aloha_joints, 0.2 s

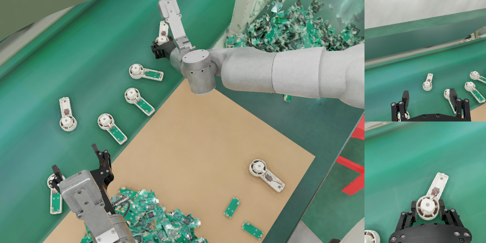R joints 52 3 -77 -32 86 -1 -40, 677 -145 28, 79 -21 -58, -26 -97 0, 38. L joints 20 14 1 -120 -11 23 -4, 467 219 215, 96 -15 -24, -16 -99 -2, 71. Camera 219 182 804, 29 -25 -92, -65 -76 0
[0.343, 0.236, 0.010, -2.095, -0.198, 0.402, -0.062, 1.00, 0.903, 0.060, -1.351, -0.552, 1.495, -0.020, -0.692, 0.54]

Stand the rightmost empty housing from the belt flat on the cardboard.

[0.343, 0.236, 0.010, -2.095, -0.198, 0.402, -0.062, 1.00, 0.924, 0.151, -1.338, -0.736, 1.508, 0.026, -0.792, 0.39]
